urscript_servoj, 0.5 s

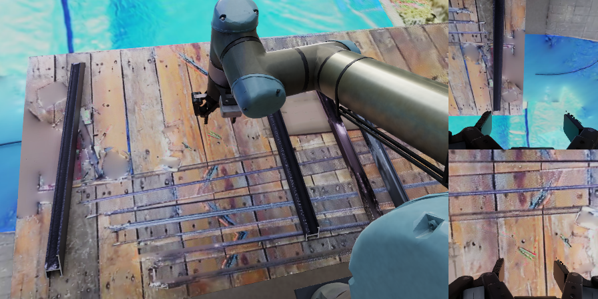R joints 96 -79 112 -123 -91 9, 493 -124 106, 0 0 -100, 6 100 0, 63. L joints 71 -126 113 -104 -81 -15, 379 361 409, 47 2 -88, 0 100 2, 87. Camera 92 25 766, 42 -19 -89, -21 -97 11
servoj([1.6684, -1.3818, 1.9486, -2.1433, -1.5811, 0.1656]) # right
rq_move(70) # right
servoj([1.2476, -2.1987, 1.9731, -1.8174, -1.4180, -0.2666]) # left
rq_move(1) # left

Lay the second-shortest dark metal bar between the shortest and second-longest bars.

servoj([1.9611, -1.1996, 1.7034, -2.0830, -1.5819, 0.4854]) # right
rq_move(69) # right
